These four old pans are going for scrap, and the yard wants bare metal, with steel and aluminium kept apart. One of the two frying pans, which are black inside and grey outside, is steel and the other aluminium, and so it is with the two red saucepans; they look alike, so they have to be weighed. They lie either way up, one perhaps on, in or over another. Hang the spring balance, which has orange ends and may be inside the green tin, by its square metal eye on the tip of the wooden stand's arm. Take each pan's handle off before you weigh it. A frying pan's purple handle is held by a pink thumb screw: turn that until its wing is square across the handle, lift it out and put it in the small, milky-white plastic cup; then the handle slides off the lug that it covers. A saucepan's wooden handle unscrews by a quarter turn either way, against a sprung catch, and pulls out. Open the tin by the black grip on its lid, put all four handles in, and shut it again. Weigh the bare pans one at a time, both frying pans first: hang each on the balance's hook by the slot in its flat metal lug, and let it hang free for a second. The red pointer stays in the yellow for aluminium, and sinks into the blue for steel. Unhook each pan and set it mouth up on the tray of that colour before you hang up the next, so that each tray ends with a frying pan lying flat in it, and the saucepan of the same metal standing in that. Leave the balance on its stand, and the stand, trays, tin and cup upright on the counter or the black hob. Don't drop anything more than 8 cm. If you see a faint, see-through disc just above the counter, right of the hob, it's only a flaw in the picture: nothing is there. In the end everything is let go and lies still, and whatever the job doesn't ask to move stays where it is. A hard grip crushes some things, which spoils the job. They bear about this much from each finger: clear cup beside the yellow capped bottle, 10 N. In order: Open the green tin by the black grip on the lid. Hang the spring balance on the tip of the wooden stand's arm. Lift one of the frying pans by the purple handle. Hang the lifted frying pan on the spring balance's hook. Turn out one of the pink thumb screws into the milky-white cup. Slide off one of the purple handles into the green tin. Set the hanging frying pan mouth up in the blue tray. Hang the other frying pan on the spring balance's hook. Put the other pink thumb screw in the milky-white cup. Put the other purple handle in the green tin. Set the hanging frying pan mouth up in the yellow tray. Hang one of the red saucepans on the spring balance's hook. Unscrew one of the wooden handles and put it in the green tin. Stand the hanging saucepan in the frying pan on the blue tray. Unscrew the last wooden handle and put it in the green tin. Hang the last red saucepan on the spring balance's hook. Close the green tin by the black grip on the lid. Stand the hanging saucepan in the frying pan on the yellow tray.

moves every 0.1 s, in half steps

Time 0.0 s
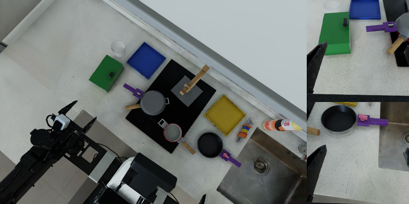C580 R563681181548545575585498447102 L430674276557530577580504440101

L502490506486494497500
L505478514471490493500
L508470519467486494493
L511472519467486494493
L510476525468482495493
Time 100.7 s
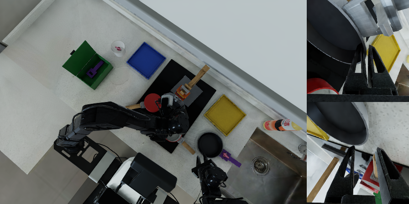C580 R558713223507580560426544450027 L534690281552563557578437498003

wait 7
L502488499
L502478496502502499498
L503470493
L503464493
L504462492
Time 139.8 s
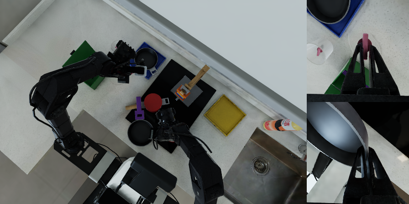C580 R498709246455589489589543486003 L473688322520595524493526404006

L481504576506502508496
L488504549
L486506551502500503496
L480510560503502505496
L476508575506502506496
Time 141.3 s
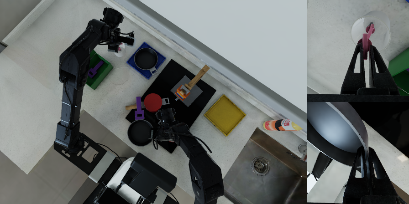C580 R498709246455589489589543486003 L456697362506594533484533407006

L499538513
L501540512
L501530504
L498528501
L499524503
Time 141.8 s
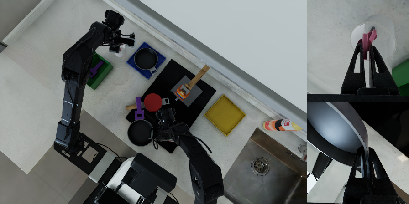C580 R498709246455589489589543486003 L457702364506594533484534407006

L499522503
L501520502
L501520502
L501522502
L501520502
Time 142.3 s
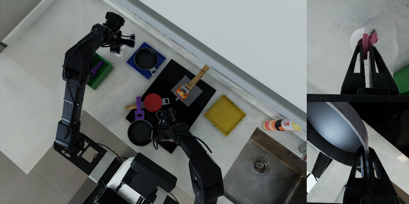C580 R498709246455589489589543486003 L457706365506594534484534407006

L500514500
L502510499
L502506499
L502504499
L502504499
L502504499
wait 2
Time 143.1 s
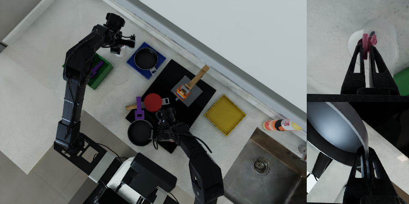C580 R498709246455589489589543486003 L457708365507594533484534407006

hold
hold
hold
L500500500501500502514
L500500500501500502512
L500500500500500500508
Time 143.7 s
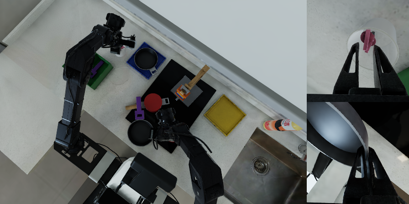C580 R498709246455589489589543486003 L457708365507594533484534407016

hold
hold
hold
L499480496
L500460493
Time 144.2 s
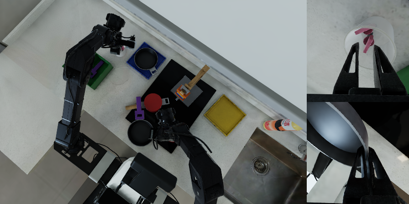C580 R498709246455589489589543486003 L456708365506594532483533407016

L502450492
L503440498
L502462499
L501486502
hold
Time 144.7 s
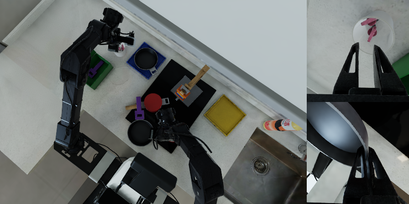C580 R498709246455589489589543486003 L456698364507594533484534407016

hold
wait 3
L508498476496484493500
L516496453491470487500
L520496436487468487505
L522494437488468486505
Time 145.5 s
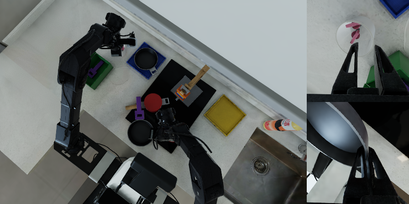C580 R498709246455589489589543486003 L459698357507595529503529404018

L521496438488468486505
L520498436487468487500
L520496436485468488500
L521496435485468488500
L521496435486466490505
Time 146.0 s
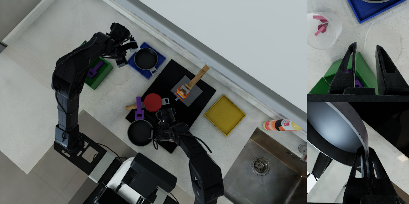C580 R498709246455589489589543486003 L464697340510597520540515409024

L520496433486466490505
L520496433486468493505
L518496434486466493500
L520496433487466495500
L520496433487466495500
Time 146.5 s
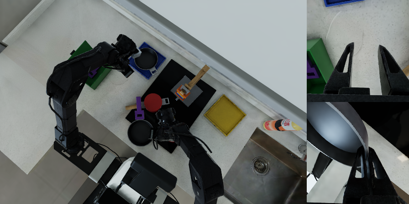C580 R498709246455589489589543486003 L469696325512599512569501427029

L520496433486466497505
L517496433486466497505
L519496432487468499506
L519496432487466499500
L520498433487466499500
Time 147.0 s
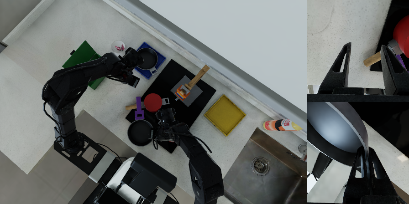C580 R498709246455589489589543486003 L474695309511599504589492455037

L517498433487466502500
L516496431488466503505
L519496432488466503505
L518496437489470502505
L515498447492476503500
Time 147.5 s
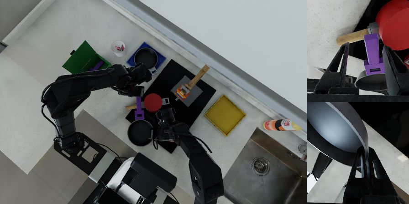C580 R498709246455589489589543486003 L478695295509600498598491485042

L509498456495480503500
L504498473497490502500
L503498479497492502500
L504498478497488502500
L506498477497490502500
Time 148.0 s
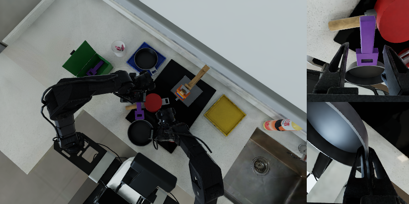C580 R498709246455589489589543486003 L480694287507600495600493500043

L505500482498492501500
L503500483498492501500
L503500483498492501500
L503500483497494502500
L503500486497494502500
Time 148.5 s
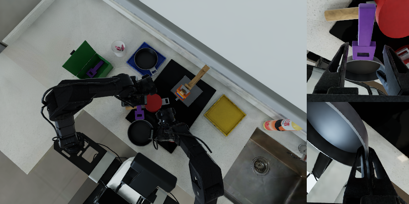C580 R498709246455589489589543486003 L481694283506600494600494507043

L502500492
hold
hold
hold
L502520499
L503536501502502499500
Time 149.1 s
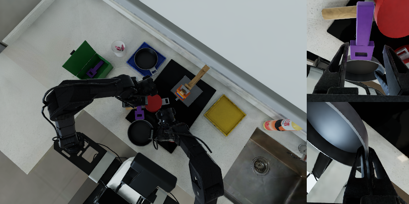C580 R498709246455589489589543486003 L482694283507600494599493508043

L500540500
L496534498
L497528499
L497524499
L497520499
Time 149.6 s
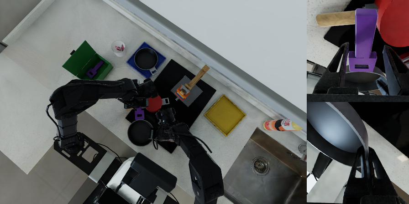C580 R498709246455589489589543486003 L483702282507600495600493507043

L497518499
L497518499
L497516499
L497512499
L497510499
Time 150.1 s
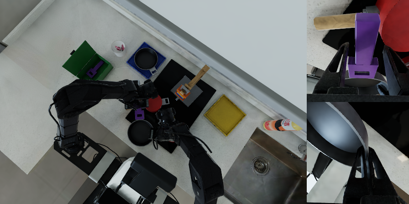C580 R498709246455589489589543486003 L483705282507600495600494507043

L497506499500500500460
L497504499500500500460
L498502501500500500473
L498502501500500500480
L498502501500500500480
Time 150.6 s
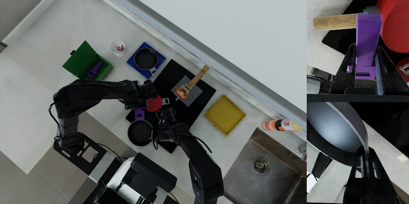C580 R498709246455589489589543486003 L483706282507600495600493507022

L498502501500500500480
hold
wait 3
L498498501503500498490
L498498504506500498490
L498496511509500499490
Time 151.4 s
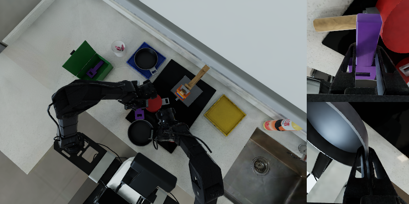C580 R498709246455589489589543486003 L483706283508600497599492507022

L501494516509502499490
L503492522510504500490
L503490529510502500490
L499490534508500502490
R503500493 L497494536506498501490
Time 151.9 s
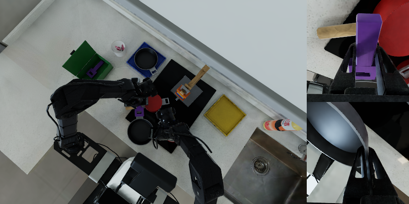C580 R498708247455589490589544486003 L483704287508600501600492504022

R503500493 L497496531
R501502494 L500496522
L502496513
R499502506 L503496512
R501502504 L503496515
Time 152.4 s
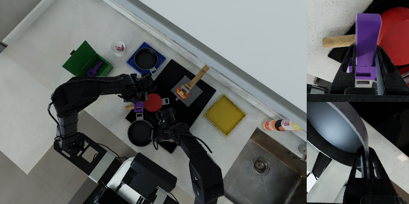C580 R498708246455589488589543486003 L481704292507600503600493505022

L504494517
L506494508
L507496503
L504498499
L504498499
L504496499
L506496498
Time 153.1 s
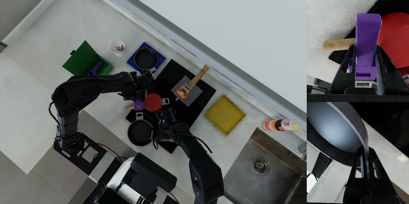C580 R498708246455589489589543486003 L481703294507600503600493505022

L504498499
hold
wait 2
L490496521498490501490
L480490545499478503490
L469492547501466504490
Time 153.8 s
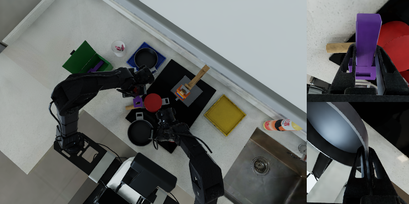C580 R498708246455589489589543486003 L479702298506600503599494515022

L468494531498460504490
L465496519496460505490
L464496522499462506490
L464496522501462504490
L465494519501460504490
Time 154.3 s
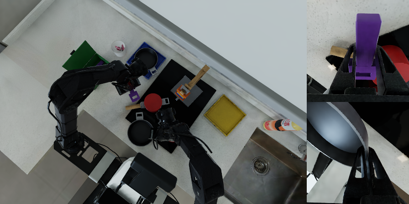C580 R498708246455589489589543486003 L472702303501600502589498546022

L464494517499460506490
L462496519499462506490
L463496520498460504490
L465494519498460504490
L465496519499462506490
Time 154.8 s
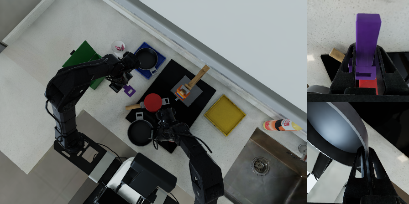C580 R498708246455589489589543486003 L462701308496600500565503576022

L466496521501462504490
L465496519501460504490
L463496520499460506490
L465496519499460506490
L465496519501460504490
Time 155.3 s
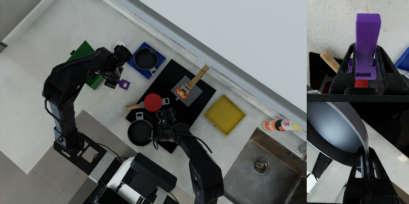C580 R498708246455589489589543486003 L454700313492600498533504594022

R510492508515502494497 L465496519499462503490
R520484515531506489497 L462498519498460504490
R525474515537506487497 L463498520499460506490
R522470514538506489497 L464498517499460506490
R521474510535508488497 L464498517499460506490
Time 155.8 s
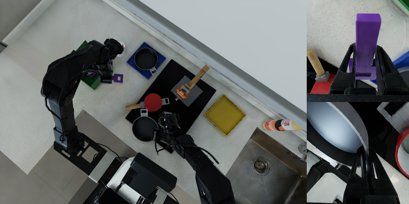C580 R504706250464592513592537491003 L446699317490599495502506600022

R521476510534508489497 L464500517499460506490
R521474513534510489497 L464500517499460506490
R523474513535512488497 L462500519499462506490
R522474511535512488497 L461500517501462504490
R522476511534514489497 L461502517501460504490
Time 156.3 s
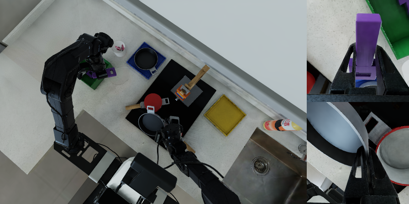C580 R512701255480586546596527491003 L437699321489599490463505593022

R521476513533516492497 L460502515500460507490
R521476513533516492497 L460504515500460507490
R523476513533518492497 L461504514502460506490
R523474513533520492497 L460504512501460504490
R523476513532522493497 L460510512501462504490
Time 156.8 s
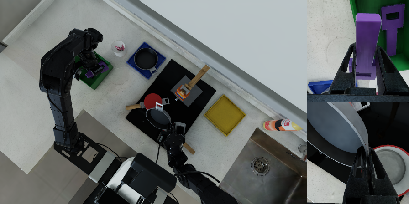C580 R519695260497570571595523481003 L427700325488598487433502574022

R521476513530522494497 L458516514500460507490
R519480511525520495497 L472534509501474504490
R513486508522516497497 L487546506501490502490
R510488508518514498497 L493546497498494501490
R505494504510508500497 L495530496
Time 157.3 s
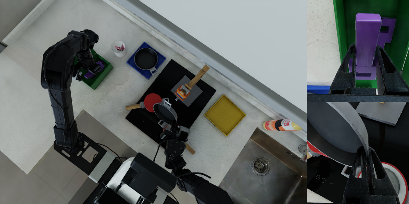C580 R524691263513555583592524470003 L422708327488598486421499562022

R502494503508506502497 L498524497
R505490504510508500497 L499524498
R505492504509508499497 L499524496
R502494503507506500497 L499520496
R502494503507506500497 L499518496
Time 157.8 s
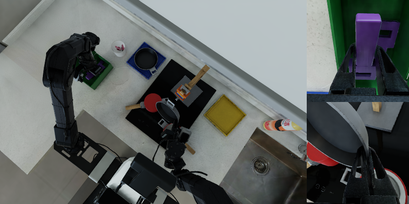C580 R526690264518549585590525466003 L422712327488598486421499562022

R502494503507506500497 L501518497
R499494503507506500497 L501518497
R499494503506504501497 L499516496
R498496501 L499510496
R497496499 L501506497
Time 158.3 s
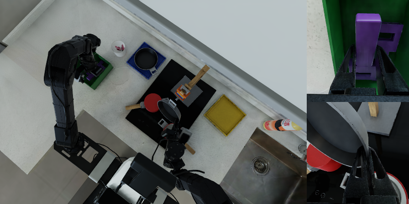C580 R527689264522546586589526463003 L422715327488598486421499562022

R497496499 L501502497
R497496499
R497496499
R497496499
R497496499
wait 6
L500500500500500500514
L500500500500500500510
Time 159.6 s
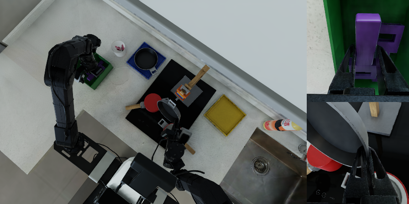C580 R527688264521546586589527464003 L422715327488598485421500561027

L500500500500500500507
hold
hold
hold
L500476500
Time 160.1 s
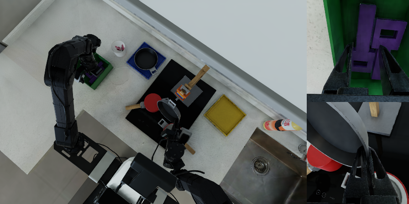C580 R527688264521546586589527464003 L422715326488598485421500561031

L500450500
L501434504
L501428509
L499430506
L499432506
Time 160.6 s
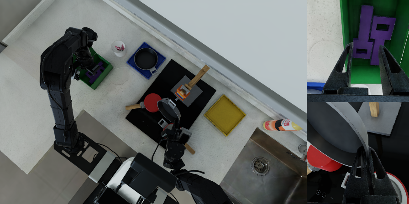C580 R527688264521546586589527464003 L422701326487598483421500561031

L499458506
L501484504
hold
hold
hold
R508504509
